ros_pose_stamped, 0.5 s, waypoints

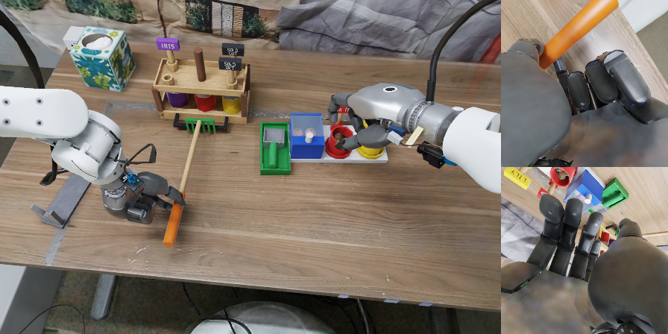R 533 -59 251, 0 67 -75, 96 22 19, 40, tips -71 138 237, -72 189 235, -92 134 186, -105 129 162, -108 128 139. L 433 241 84, -17 -79 -59, -12 61 -78, 17, tips -69 147 217, -68 177 218, -36 153 135, -15 153 131, 1 157 123. Camera 98 48 786, 54 7 -84, 12 -99 0
right_pose: {position: {x: 0.5333, y: -0.0593, z: 0.2515}, orientation: {x: -0.558, y: -0.749, z: -0.284, w: 0.215}}
right_gripper: {position: 0.0399}
right_thumb: {thumb_x: -0.0706, thumb_y: 0.1377, thumb_z: 0.2368}
right_index: {index_x: -0.0719, index_y: 0.1893, index_z: 0.2345}
right_middle: {middle_x: -0.0917, middle_y: 0.1339, middle_z: 0.1858}
right_ring: {ring_x: -0.1050, ring_y: 0.1292, ring_z: 0.1621}
right_little: {little_x: -0.1076, little_y: 0.1276, little_z: 0.1394}
left_pose: {position: {x: 0.4329, y: 0.2405, z: 0.0839}, orientation: {x: 0.016, y: -0.892, z: 0.439, w: 0.105}}
left_gripper: {position: 0.0168}
left_thumb: {thumb_x: -0.0690, thumb_y: 0.1473, thumb_z: 0.2172}
left_index: {index_x: -0.0684, index_y: 0.1771, index_z: 0.2181}
left_middle: {middle_x: -0.0356, middle_y: 0.1531, middle_z: 0.1350}
left_ring: {ring_x: -0.0150, ring_y: 0.1531, ring_z: 0.1305}
left_little: {little_x: 0.0014, little_y: 0.1573, little_z: 0.1229}

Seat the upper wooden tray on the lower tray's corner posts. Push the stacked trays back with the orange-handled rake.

right_pose: {position: {x: 0.5131, y: -0.1419, z: 0.2534}, orientation: {x: -0.550, y: -0.744, z: -0.294, w: 0.240}}
right_gripper: {position: 0.0424}
right_thumb: {thumb_x: -0.0707, thumb_y: 0.1378, thumb_z: 0.2368}
right_index: {index_x: -0.0719, index_y: 0.1892, index_z: 0.2345}
right_little: {little_x: -0.1075, little_y: 0.1276, little_z: 0.1391}
left_pose: {position: {x: 0.5104, y: 0.2446, z: 0.0531}, orientation: {x: -0.009, y: -0.898, z: 0.438, w: 0.054}}
left_gripper: {position: 0.0000}
left_thumb: {thumb_x: -0.0691, thumb_y: 0.1471, thumb_z: 0.2173}
left_index: {index_x: -0.0683, index_y: 0.1770, index_z: 0.2181}
left_middle: {middle_x: -0.0357, middle_y: 0.1531, middle_z: 0.1349}
left_little: {little_x: 0.0014, little_y: 0.1572, little_z: 0.1230}
